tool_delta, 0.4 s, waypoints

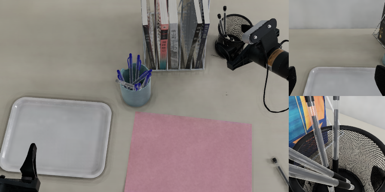R 219 800 519, -56 41 72, 79 0 61, 83. L -288 670 181, 6 26 96, 100 0 -6, 100. Camera 853, -2 92 40, 100 2 0

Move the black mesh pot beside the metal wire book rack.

R499500500500500500516 L500500500
